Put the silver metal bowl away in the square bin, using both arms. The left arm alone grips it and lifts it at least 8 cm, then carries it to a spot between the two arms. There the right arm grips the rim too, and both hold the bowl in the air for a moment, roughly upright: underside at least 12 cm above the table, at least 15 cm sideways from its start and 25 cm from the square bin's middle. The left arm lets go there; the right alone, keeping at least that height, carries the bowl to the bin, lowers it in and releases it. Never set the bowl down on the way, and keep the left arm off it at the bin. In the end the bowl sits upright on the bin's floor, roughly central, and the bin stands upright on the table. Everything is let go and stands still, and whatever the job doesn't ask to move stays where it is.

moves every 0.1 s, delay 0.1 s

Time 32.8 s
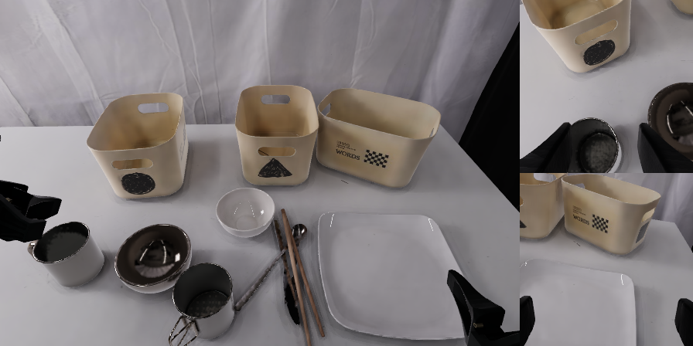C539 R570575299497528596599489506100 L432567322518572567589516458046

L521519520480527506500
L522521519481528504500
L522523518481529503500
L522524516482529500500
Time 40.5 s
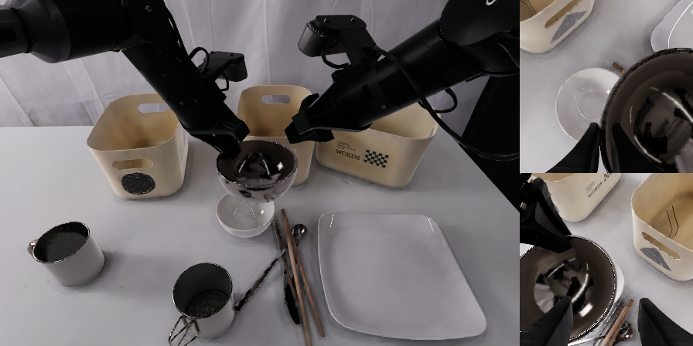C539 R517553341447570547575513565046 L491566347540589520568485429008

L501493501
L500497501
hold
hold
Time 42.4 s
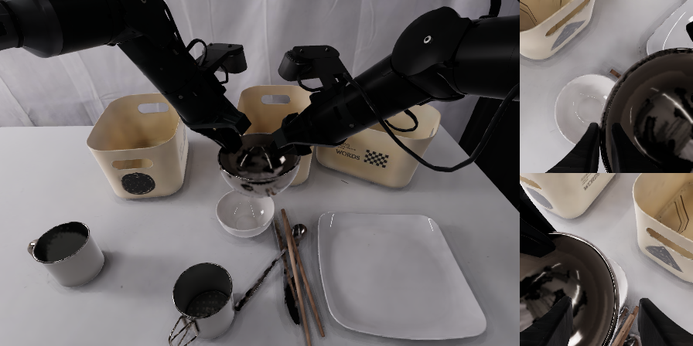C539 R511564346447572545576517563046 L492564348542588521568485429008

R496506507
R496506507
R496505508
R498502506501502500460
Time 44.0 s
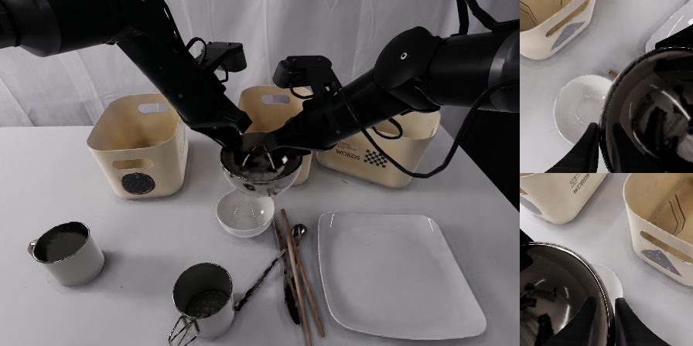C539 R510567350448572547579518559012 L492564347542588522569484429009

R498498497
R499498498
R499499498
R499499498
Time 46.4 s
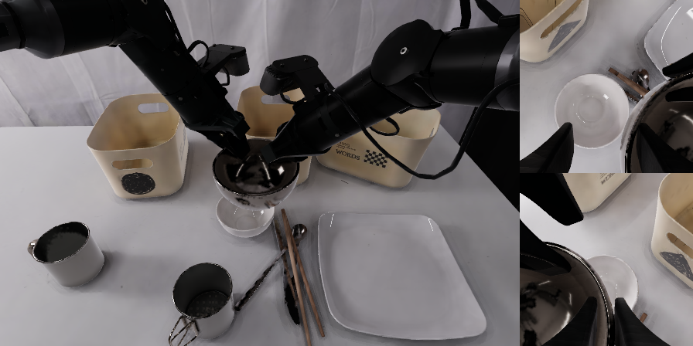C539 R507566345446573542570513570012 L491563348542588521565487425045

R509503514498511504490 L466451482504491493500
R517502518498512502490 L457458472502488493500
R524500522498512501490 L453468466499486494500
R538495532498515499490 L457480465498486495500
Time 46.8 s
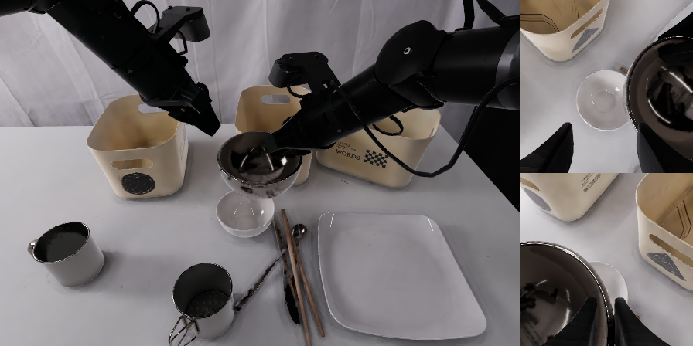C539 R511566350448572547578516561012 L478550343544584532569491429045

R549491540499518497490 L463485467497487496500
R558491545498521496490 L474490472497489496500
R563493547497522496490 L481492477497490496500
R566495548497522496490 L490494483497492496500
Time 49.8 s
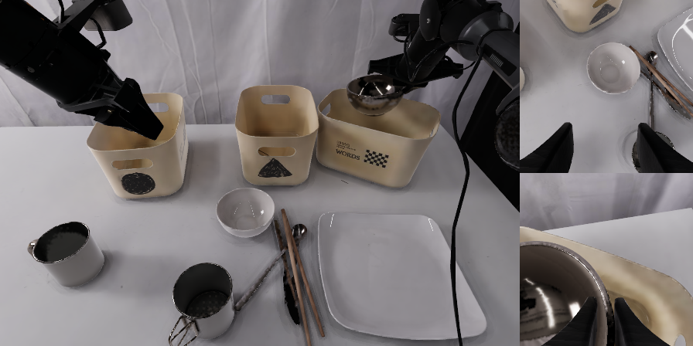C539 R577569405515578561598498479012 L466546332542583536578487439045

R497539503498503495490
R497530502498502496490
R498533503499501498490
R498535503500501499490
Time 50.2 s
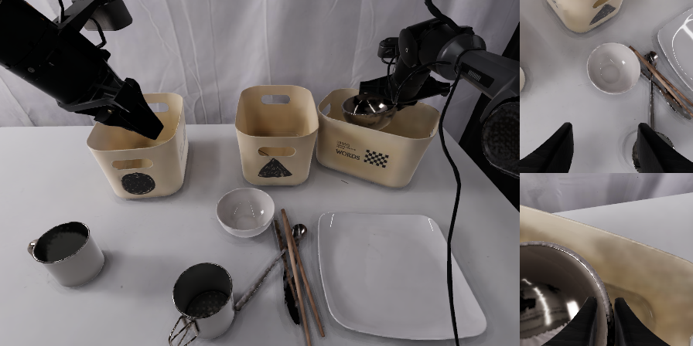C539 R576582405521579558597493475012 L466546332542583536578487439045

R499537503500501499490
R499534502
R498528502
R498522502
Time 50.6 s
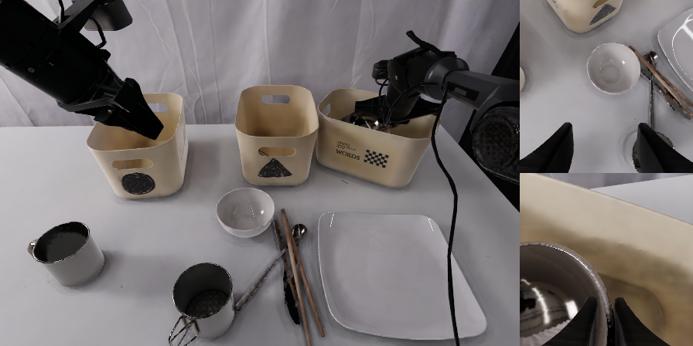C539 R577592405523579557596492474012 L466546332542583536578487439045

R498518502
R498516502
R498514501
R497513501
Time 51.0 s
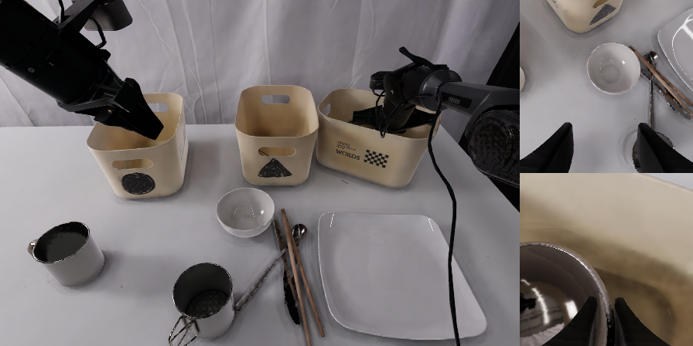C539 R577597405523579557596492474012 L466546332542583536578487439045

R498512501
R498512501
R498512500
R498509500
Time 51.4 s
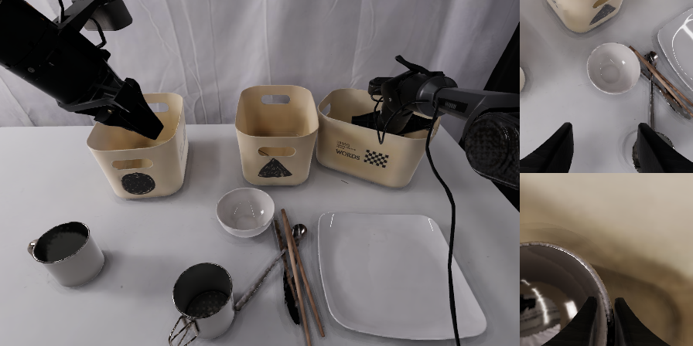C539 R577599406523579558596492474012 L466546332542583536578487439045

R498506500
R498504500
R498503500
R498503500
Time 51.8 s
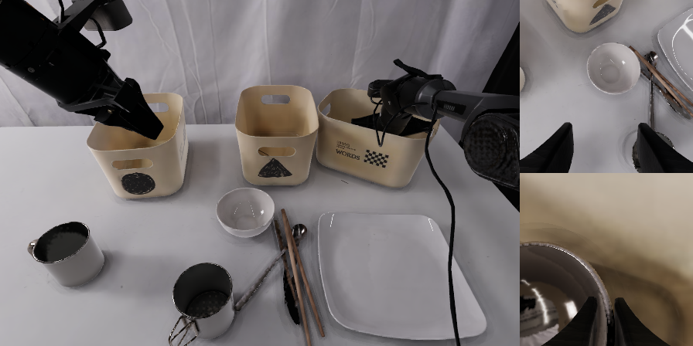C539 R577600406523578558596492474012 L466546332542583536578487439045

R498503499
R498503499
R499503498
R499502498
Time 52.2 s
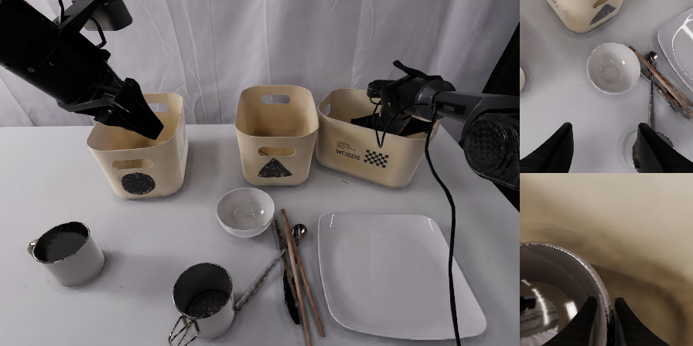C539 R576600406522578559596492474012 L466546332542583536578487439045

R499502498
R499502498
R500502498
R500502498
R500502499
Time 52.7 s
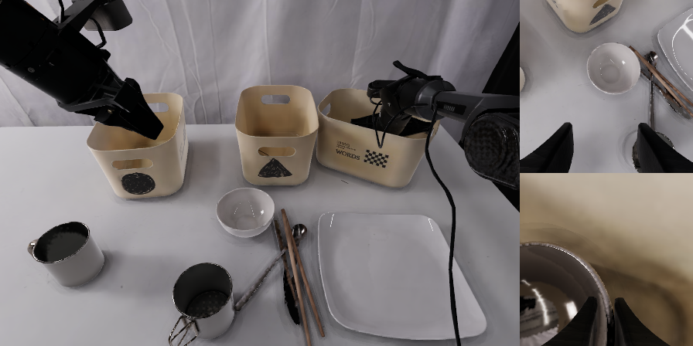C539 R576600406522578559596492474012 L466546332542583536578487439045

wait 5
R500501499499500499534
R500501499499500499534
R500490499499500500524
R502477500501500500505
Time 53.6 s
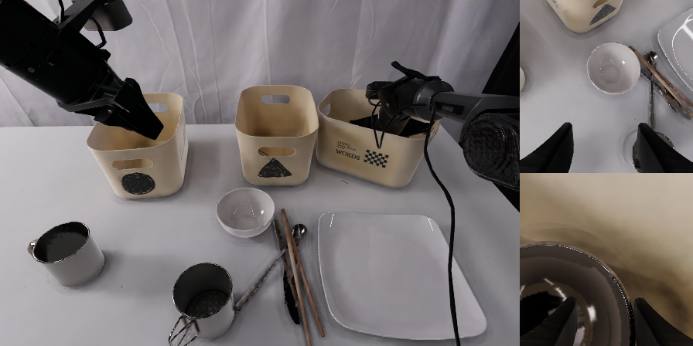C539 R576601405523579557596490475044 L466546332542583536578487439045

R502458501
R501441502503501501500
R501429501503501501500
R501427498503501502500
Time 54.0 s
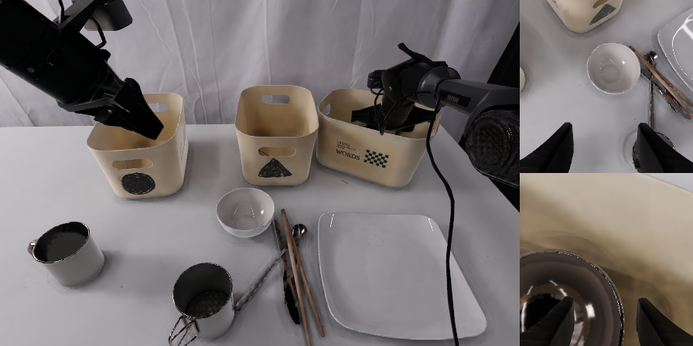C539 R576589405523579556596489476044 L466546332542583536578487439045

R502431489502501502500
R502435481
R502444474
R502451471503501501500
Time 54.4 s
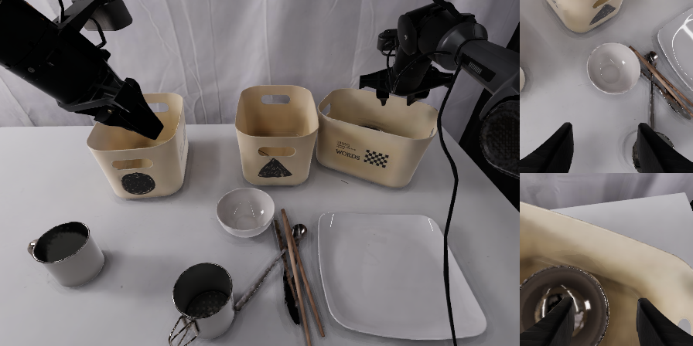C539 R575569401523579556597490476044 L466546332542583536578487439045

R502467480503501501500
R502483490
R502493497
R502496499
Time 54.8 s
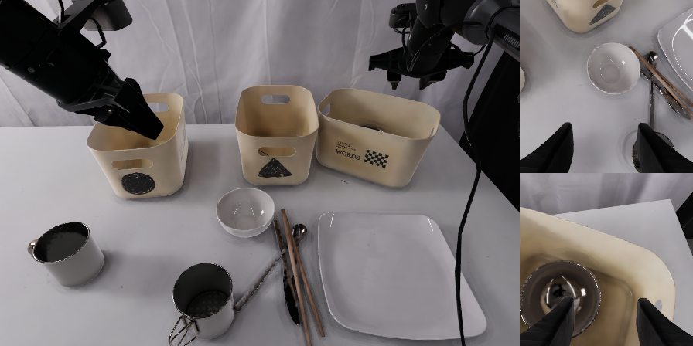C539 R576562396522579557597490476044 L466546332542583536578487439045

R502494499
R502494499
R501494500
R501495500
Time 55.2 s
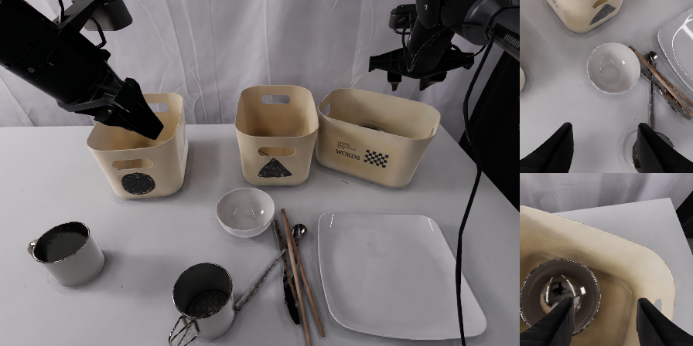C539 R576561396522579558597490476044 L466546332542583536578487439045

R501497500
R501498500
R501498500
hold
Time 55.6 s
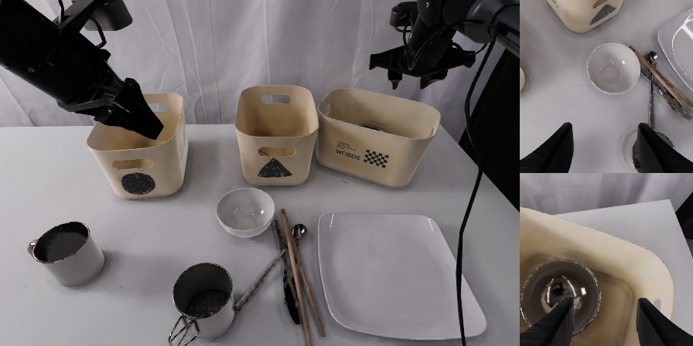C539 R576561395522578558597491476044 L466546332542583536578487439045

hold
hold
hold
hold
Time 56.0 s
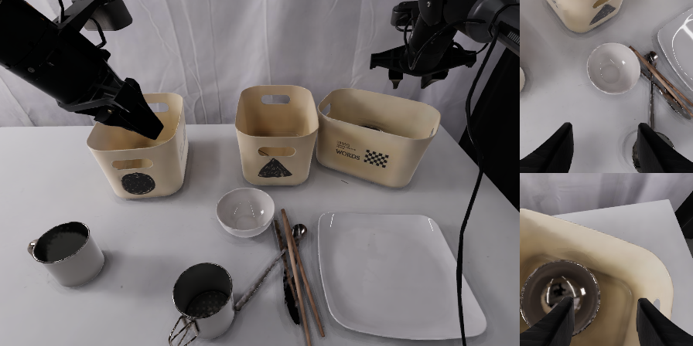C539 R576561395522578558596491475044 L466546332542583536578487439045

hold
hold
hold
hold
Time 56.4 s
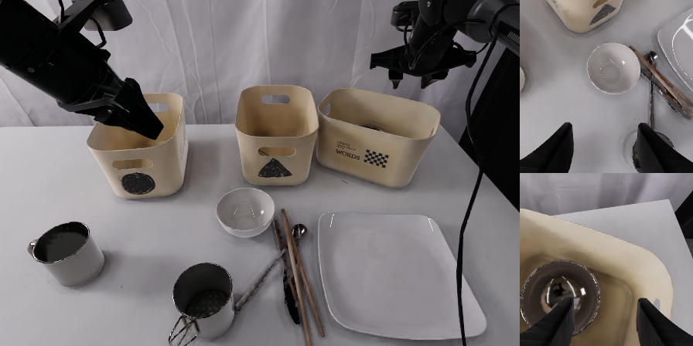C539 R576561395522578558596491475044 L466546332542583536578487439045

hold
hold
hold
hold
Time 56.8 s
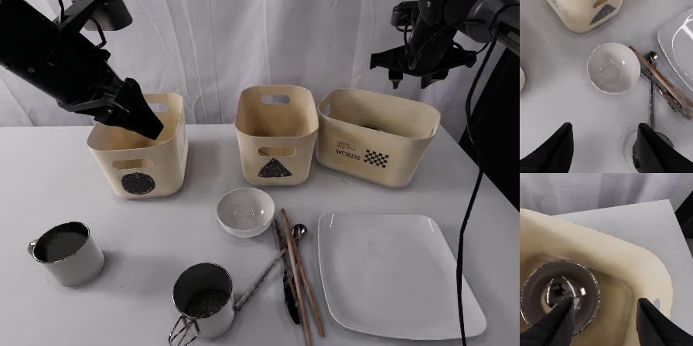C539 R576561395522578558596491475044 L466546332542583536578487439045

done
